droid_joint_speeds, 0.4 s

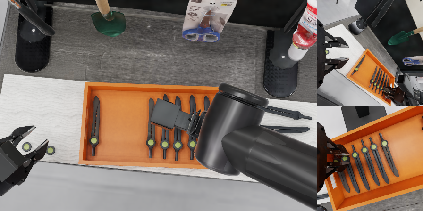R joints -66 -20 103 -77 -50 62 17, 416 -119 30, 0 0 -100, 96 -29 0, 20. L joints -47 74 -96 -118 51 12 22, 383 231 123, 64 -34 -68, -65 -71 -26, 30. Camera 298 -21 950, 21 2 -98, 9 -100 0

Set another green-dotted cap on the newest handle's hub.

[0.00, 0.00, 0.00, 0.01, 0.00, 0.00, 0.00, 0.71, 0.00, 0.00, 0.00, 0.00, 0.00, 0.00, 0.00, 0.71]
